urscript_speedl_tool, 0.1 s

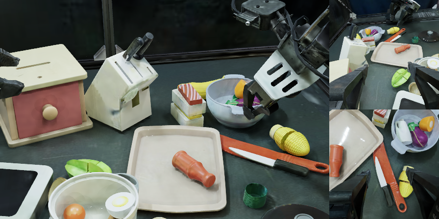R 149 370 665, -34 80 50, 72 -12 68, 57. L -206 293 608, 92 22 31, 29 11 -95, 63. Camera 476, 0 50 87, 100 0 0

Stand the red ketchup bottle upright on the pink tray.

speedl(in_tool([0.002, -0.062, -0.006, 0.01, 0.21, 0.03]), a=5) # right
rq_move(27) # right
speedl(in_tool([0.000, 0.000, 0.000, 0.00, 0.00, 0.00]), a=5) # left
rq_move(0) # left
